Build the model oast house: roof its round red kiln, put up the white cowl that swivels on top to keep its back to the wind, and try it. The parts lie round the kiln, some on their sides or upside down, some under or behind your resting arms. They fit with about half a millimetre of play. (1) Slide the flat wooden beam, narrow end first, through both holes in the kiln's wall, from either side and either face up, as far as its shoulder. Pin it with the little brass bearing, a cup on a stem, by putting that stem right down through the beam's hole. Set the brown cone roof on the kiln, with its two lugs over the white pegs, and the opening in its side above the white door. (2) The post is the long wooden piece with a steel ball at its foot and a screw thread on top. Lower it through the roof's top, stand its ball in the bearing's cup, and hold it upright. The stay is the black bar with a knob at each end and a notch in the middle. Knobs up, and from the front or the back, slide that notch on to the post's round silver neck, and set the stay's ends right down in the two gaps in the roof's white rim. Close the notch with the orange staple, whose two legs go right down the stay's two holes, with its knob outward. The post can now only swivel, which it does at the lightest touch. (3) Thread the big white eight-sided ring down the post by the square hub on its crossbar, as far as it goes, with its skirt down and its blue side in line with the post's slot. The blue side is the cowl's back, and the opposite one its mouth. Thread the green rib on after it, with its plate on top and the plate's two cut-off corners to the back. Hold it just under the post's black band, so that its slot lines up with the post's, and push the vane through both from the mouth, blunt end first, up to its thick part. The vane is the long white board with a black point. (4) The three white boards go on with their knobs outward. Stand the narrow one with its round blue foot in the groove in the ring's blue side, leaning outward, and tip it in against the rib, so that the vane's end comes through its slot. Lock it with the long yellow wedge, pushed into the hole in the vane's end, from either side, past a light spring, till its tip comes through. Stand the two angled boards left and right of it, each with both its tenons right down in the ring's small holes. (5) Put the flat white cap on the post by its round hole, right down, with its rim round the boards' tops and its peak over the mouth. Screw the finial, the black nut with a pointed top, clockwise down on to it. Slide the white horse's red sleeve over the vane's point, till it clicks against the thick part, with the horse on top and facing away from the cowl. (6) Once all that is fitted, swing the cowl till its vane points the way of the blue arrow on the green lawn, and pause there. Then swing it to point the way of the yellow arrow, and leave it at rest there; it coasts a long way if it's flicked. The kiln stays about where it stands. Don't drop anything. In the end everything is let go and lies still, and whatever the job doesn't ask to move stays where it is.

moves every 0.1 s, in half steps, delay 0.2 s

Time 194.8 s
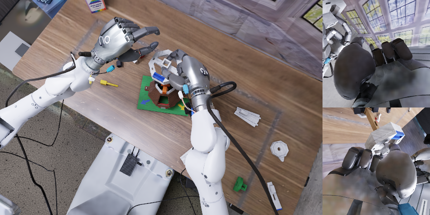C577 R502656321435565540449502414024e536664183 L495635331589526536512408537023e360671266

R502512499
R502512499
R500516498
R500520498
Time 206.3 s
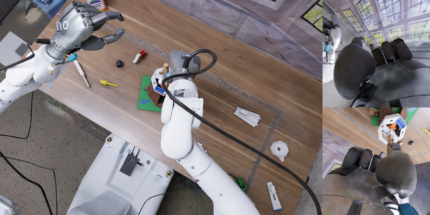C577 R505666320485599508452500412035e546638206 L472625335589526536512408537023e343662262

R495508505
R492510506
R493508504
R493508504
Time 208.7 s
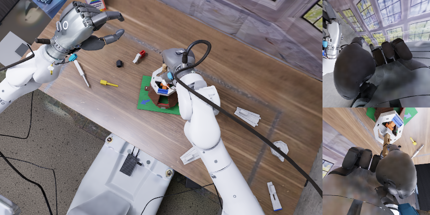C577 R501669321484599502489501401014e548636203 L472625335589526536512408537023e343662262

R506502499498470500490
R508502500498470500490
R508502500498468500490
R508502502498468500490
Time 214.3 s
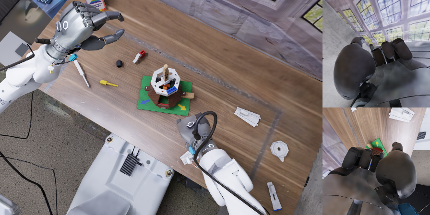C577 R523682265518598493515490402047e552621151 L472625335589526536512408537023e343662262

R533536448498514489507e469574448
R537538447498516489507
R533540448498516489500
R517524469499508494500e469564472
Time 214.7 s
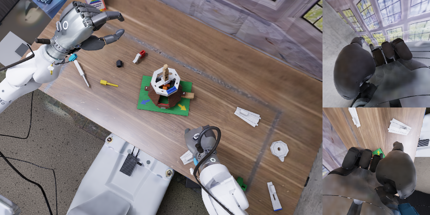C577 R531689256526596490504489401053e547631142 L472625335589526536512408537023e343662262

R519526470499510494507e466562471
R534530469503514488507
R539538456501516488500
R538542453499516487508
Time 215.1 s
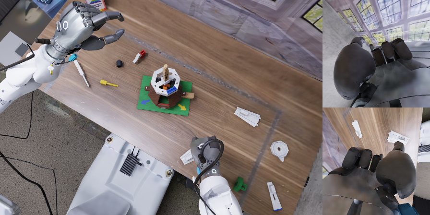C577 R539694249534593489495490401059e540642135 L472625335589526536512408537023e343662262

R543542457499516487508
R540542458499516487505
R542542459499516487508
R540544460501516488507
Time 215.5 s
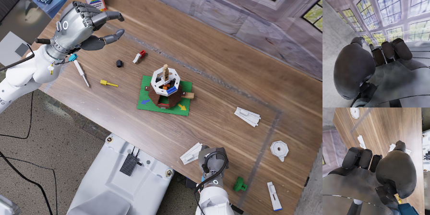C577 R549702241542589484482491402067e532647127 L472625335589526536512408537023e343662262

R542544459501518488500
R521530472499510494500
R520532474497510493505
R538536470499514487505
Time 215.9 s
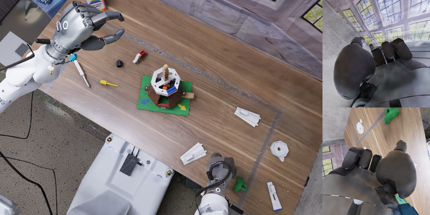C577 R557709234548586480472494404072e526650121 L472625335589526536512408537023e343662262

R539544464498516489500
R520534474499510496500
R519528482499508496500
R522524483499508494500
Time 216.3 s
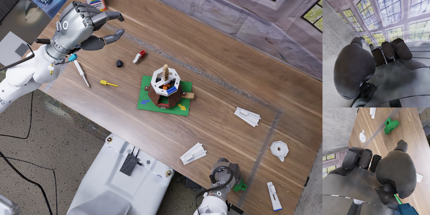C577 R564714229552582476463496407077e523651119 L472625335589526536512408537023e343662262

R521524482499508494500
R516520485501506496500
R509518488500506498500
R509516490499506498500
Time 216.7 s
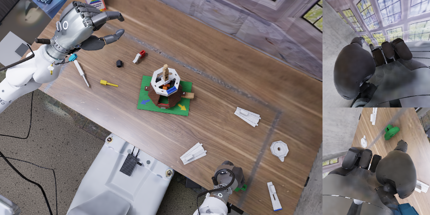C577 R569717227555579473458499409077e521653119 L472625335589526536512408537023e343662262

R508514492499504498500
R510510494501504496500
R510510494
R506512493499502498500
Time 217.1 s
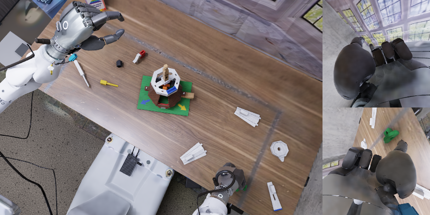C577 R572719225557577472455500411077e520654118 L472625335589526536512408537023e343662262

R503508495
R499506498
hold
hold
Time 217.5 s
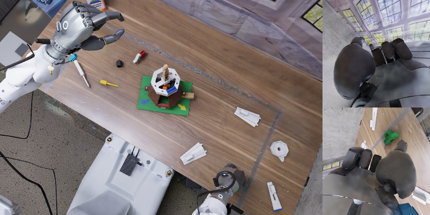C577 R572721224557577471454500411077e519654118 L472625335589526536512408537023e343662262

hold
R518522492
R532538485
R534544477
R522532483
R516528485
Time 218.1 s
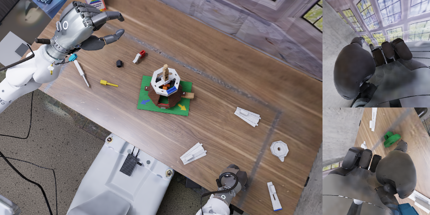C577 R577726222557577471454501411077e519654118 L472625335589526536512408537023e343662262

R515524489
R513524489
R510520490
R510516494
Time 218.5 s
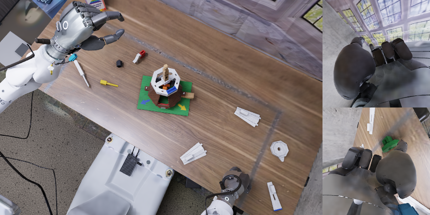C577 R581731220557577471454500411077e519654118 L472625335589526536512408537023e343662262

R509512496
R507512496
R507512496
R505512495
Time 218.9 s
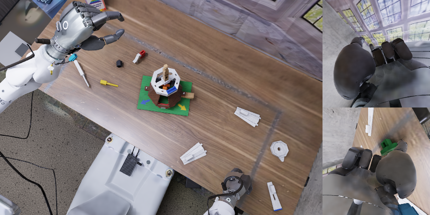C577 R583733219557577471454500411077e519655118 L472625335589526536512408537023e343662262

R502506499502502500460
R500502500502502500460
R500502500500500500460
R500500502500500500460
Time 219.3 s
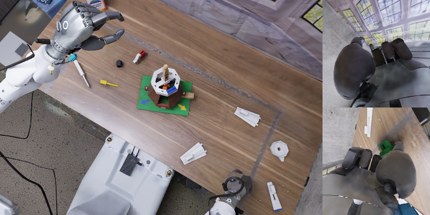C577 R583734218557577471453500411059e519655118 L472625335589526536512408537023e343662262

R500500502500500500460
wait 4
R499470506502500500490
R498438510504502501490
R494414544518508502490
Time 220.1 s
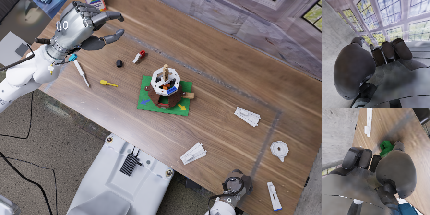C577 R583734218556577470453500412059e519655119 L472625335589526536512408537023e343662262

R488410571527516506490
R481416590533518510490
R480418596535518508490
R472426596536518512490
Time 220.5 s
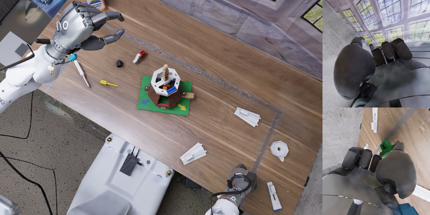C577 R581718229550583477444510417059e518658121 L472625335589526536512408537023e343662262

R467428597536516514490
R465426599536516514490
R463426598535516516490
R457428599535512518490
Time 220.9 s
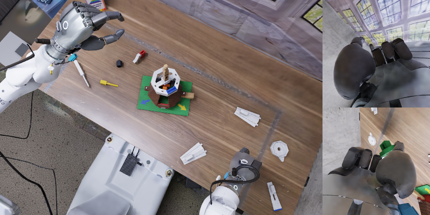C577 R576704246540591491433523430059e518668132 L472625335589526536512408537023e343662262

R455426598535512518490
R451428595534510520490
R447428597534508520490
R446428592532508522490
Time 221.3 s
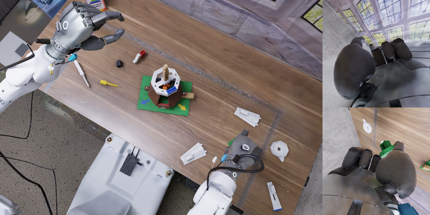C577 R567691264527596509423527442059e516677148 L472625335589526536512408537023e343662262

R440428591531506524490
R437428588530504523490
R433430585530504523490
R430432582530502523490
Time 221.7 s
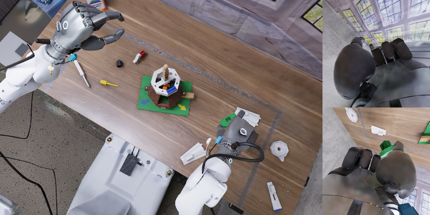C577 R557679281513595528416525453059e512682166 L472625335589526536512408537023e343662262

R426436579527500525490
R423436575525498524490e474498578
R420436572525496524490e471496573
R430446556520494521490
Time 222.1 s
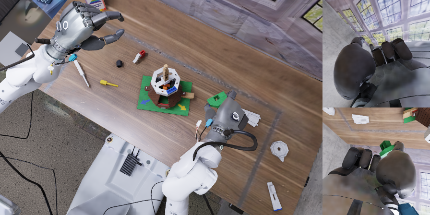C577 R543666296497589545411519458059e506684182 L472625335589526536512408537023e343662262

R439456543516494518490
R446460539515496516490
R463474526510498510490
R462474524510496510490
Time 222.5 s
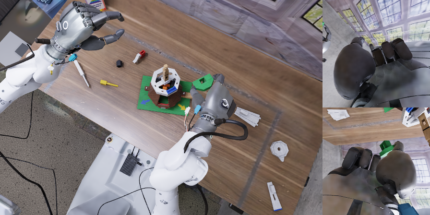C577 R530657306484582555411512457059e500683192 L472625335589526536512408537023e343662262

R453470526511496513490
R439464531513494515490
R458474521510496510490
R459478517510494510490
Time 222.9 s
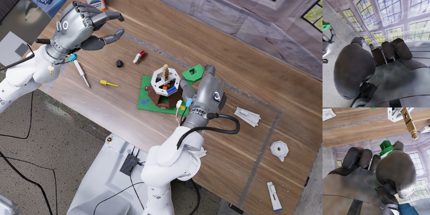C577 R521651311476576561411508455059e495682197 L472625335589526536512408537023e343662262

R455480516509494512490
R453480516507494512490
R462482514508496510490
R469482511506496508490
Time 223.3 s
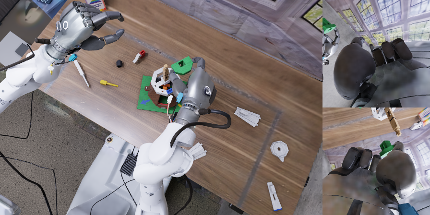C577 R513648314468570564412504452059e491682200 L472625335589526536512408537023e343662262

R480492506
R485500505503498503490
R485504505503498503490
R483510502501498504490
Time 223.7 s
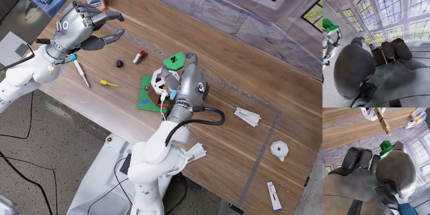C577 R508645316465567566413503451059e488681201 L472625335589526536512408537023e343662262

R485508503503498505490
R485506503
R485508503501498502490e504504491
R487504503501498502490e508502494
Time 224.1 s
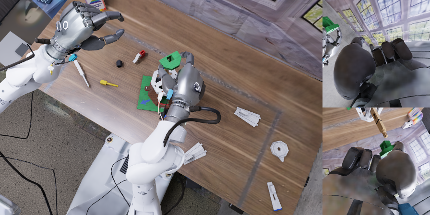C577 R505647317462565566414501450059e486682200 L472625335589526536512408537023e343662262

hold
hold
hold
hold
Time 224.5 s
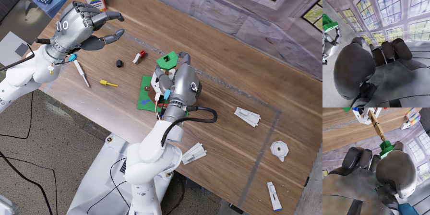C577 R504648317461564566414501449059e486683199 L472625335589526536512408537023e343662262

R499502498
R493508496502502500490
R492510498
R492510498
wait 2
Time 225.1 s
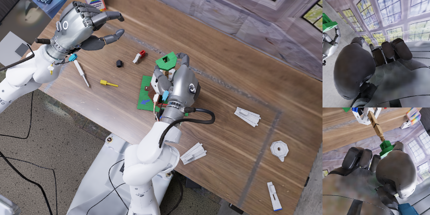C577 R503648317462564567414501450059e486683197 L472625335589526536512408537023e343662262

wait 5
R500502500
R500504500
R500506500
R502508500
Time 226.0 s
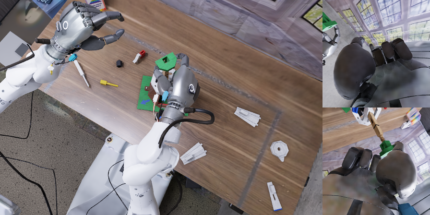C577 R503649317462564567414501450059e485683197 L472625335589526536512408537023e343662262

R502510500
R502512499
R504516499
R504518499
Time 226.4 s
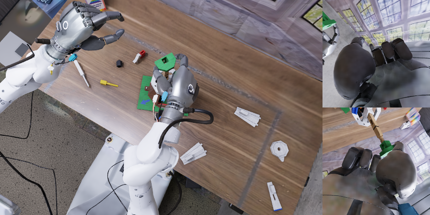C577 R502650317461563567414501449059e485684196 L472625335589526536512408537023e343662262

R504518499
R504518499
R504518501
R504520501
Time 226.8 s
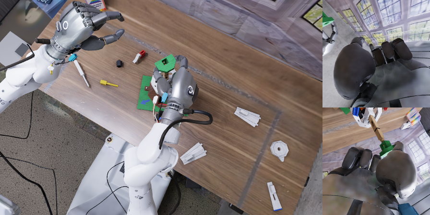C577 R502652317461563567414501449059e484684194 L472625335589526536512408537023e343662262

R504518499
R504516499
R504514499
R504512501
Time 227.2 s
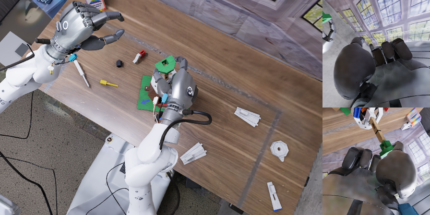C577 R502655317461563567414501449059e483685192 L472625335589526536512408537023e343662262

R504514501
R502514499
R502516499
R504518499
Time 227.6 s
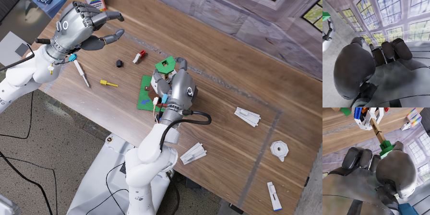C577 R502656317461563567414501450059e483685191 L472625335589526536512408537023e343662262

R504516501
R502520499
R502520500
R502520500
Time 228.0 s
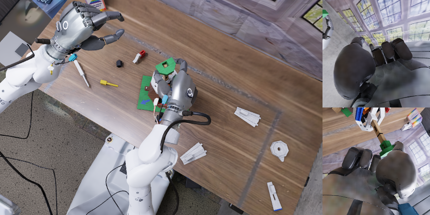C577 R502658317462563567414501450059e482686189 L472625335589526536512408537023e343662262

R502522499
R502522499
R502522499
R502520500
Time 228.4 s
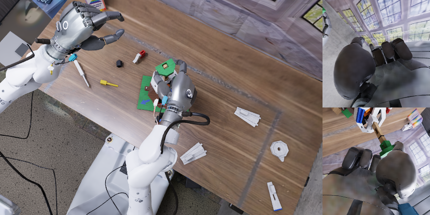C577 R502661317462563567414501450059e482686188 L472625335589526536512408537023e343662262

R502522500
R502520500
R502522499
R502524499
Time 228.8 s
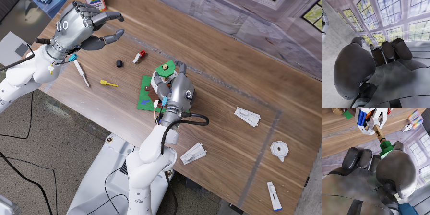C577 R502663317462563568414501450059e481687186 L472625335589526536512408537023e343662262

R502526499
R500500500500500500490
hold
hold
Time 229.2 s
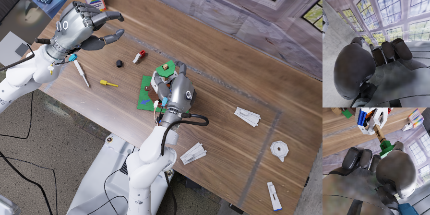C577 R503663317462562568414503450059e481687185 L472625335589526536512408537023e343662262

hold
hold
R502498500496500499490
R502500500
R501498502496500499490
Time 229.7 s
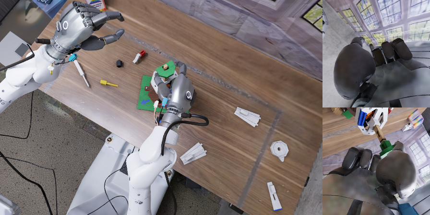C577 R503663317462563567414501450059e481687186 L472625335589526536512408537023e343662262

R502506500
R500506502
R500510500
R500514500
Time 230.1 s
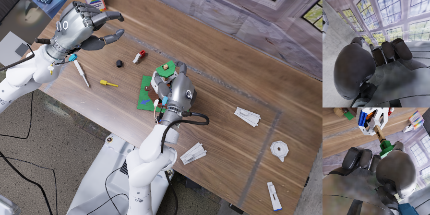C577 R503663317462564567413501450059e482686187 L472625335589526536512408537023e343662262

R502518500
R502522499
R502520499
R502520499
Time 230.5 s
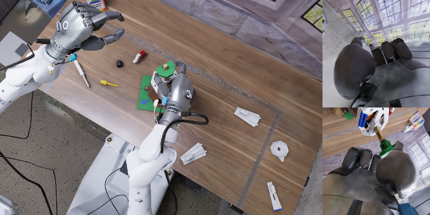C577 R503665317462564567414501450059e481687186 L472625335589526536512408537023e343662262

R502520499
R502520499
R502520499
R502520499
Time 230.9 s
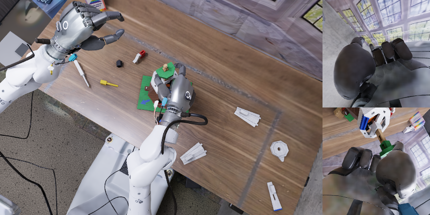C577 R503668317462564567414501450059e481687184 L472625335589526536512408537023e343662262

R502520499
R502520499
R502520499
R502520499
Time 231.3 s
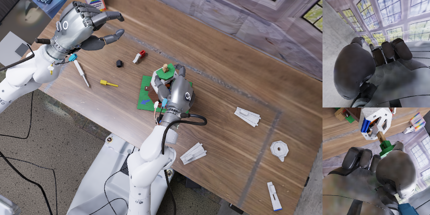C577 R503670318462564567414501450059e480687183 L472625335589526536512408537023e343662262

R502520499
R502520499
R503518497
R501516496
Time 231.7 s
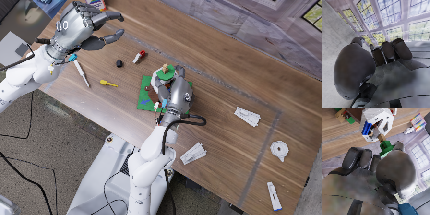C577 R503673318462564567414501450059e480687181 L472625335589526536512408537023e343662262

R500514498
R502514499
R502512499
R502510499
